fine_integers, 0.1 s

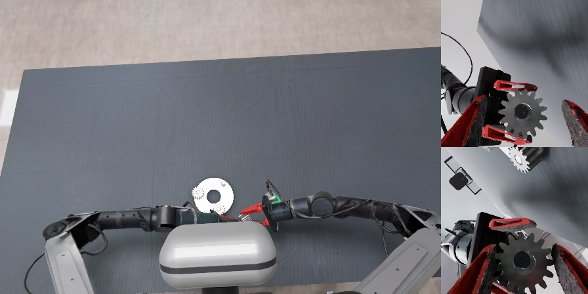R 283 -93 122, -2 90 -43, -62 -35 -70, 42. L 270 -62 121, -5 -90 -43, 52 35 -78, 62. Camera 75 -12 1193, 39 -1 -92, -7 -100 -2
28295,-9295,12203,-19336,6574,4471,4174,26967,-6225,12052,7015,23619,-15117,6197

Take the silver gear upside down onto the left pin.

28308,-9302,12207,-19337,6563,4456,2578,27871,-7885,12153,7064,23603,-15071,6234
